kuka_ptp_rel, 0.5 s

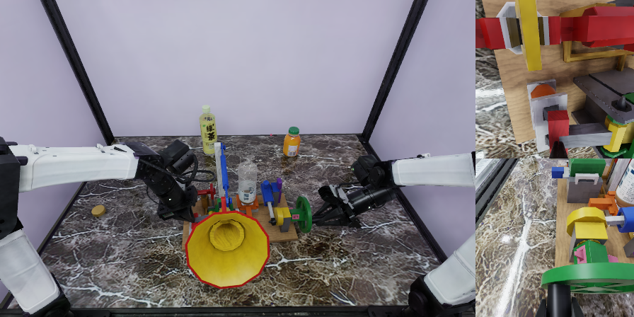R joints 11 91 47 -42 -56 -86, 228 -221 86, -9 83 -55, 99 11 -1, 18. L joints -42 98 69 -46 13 -49, 241 129 79, 2 -33 -94, 10 -94 33, 0. Camera -171 -6 653, 76 1 -65, 0 -100 -1

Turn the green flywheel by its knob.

R: PTP_REL {A1 -0.60, A2 8.08, A3 10.63, A4 -2.96, A5 -0.20, A6 -1.01}
R: GRIP(4.5)
